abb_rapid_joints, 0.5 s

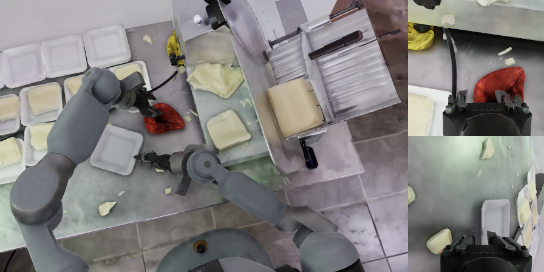R joints -59 76 -6 101 -72 15 -48, 468 79 23, 49 61 -63, 39 49 78, 23. L joints -11 -78 78 -44 -46 21 54, 614 -44 32, 1 -44 -90, -100 -3 0, 56. Camera 145 -21 1202, 26 -10 -96, -38 -93 0
T_ROB_R: MoveAbsJ [-59.1,75.6,-5.8,101.4,-72.5,15.1,-47.9], vmax, fine, tool0;
T_ROB_R: g_MoveTo 22.7;
T_ROB_L: MoveAbsJ [-11.4,-77.8,77.8,-44.1,-46.3,20.6,53.8], vmax, fine, tool0;
T_ROB_L: g_MoveTo 56.0;

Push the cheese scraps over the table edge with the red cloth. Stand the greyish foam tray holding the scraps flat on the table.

T_ROB_R: MoveAbsJ [-55.3,75.2,-10.2,98.2,-71.0,11.5,-46.2], vmax, fine, tool0;
T_ROB_R: g_MoveTo 2.6;
T_ROB_L: MoveAbsJ [-10.1,-78.7,77.9,-42.7,-46.2,19.9,52.7], vmax, fine, tool0;
T_ROB_L: g_MoveTo 16.4;
